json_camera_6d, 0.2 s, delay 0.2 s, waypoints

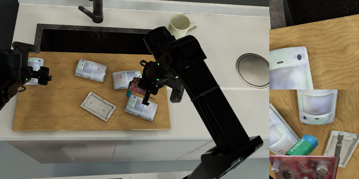R 24 -14 756, -36 30 88, -32 85 -42, 12. L -346 -73 854, 4 -31 95, 98 20 3, 69. Camera 862, 12 -40 -91
{"right": {"position": [0.024, -0.014, 0.756], "rotation": [0.877, 0.434, 0.206, -0.322, 0.850, -0.418], "gripper": 0.012}, "left": {"position": [-0.346, -0.073, 0.854], "rotation": [0.203, -0.927, -0.314, 0.979, 0.204, 0.031], "gripper": 0.069}}

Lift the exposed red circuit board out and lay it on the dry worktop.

{"right": {"position": [0.072, -0.018, 0.766], "rotation": [0.885, 0.407, 0.225, -0.288, 0.860, -0.422], "gripper": 0.000}, "left": {"position": [-0.331, -0.088, 0.847], "rotation": [0.342, -0.859, -0.381, 0.921, 0.386, -0.043], "gripper": 0.069}}
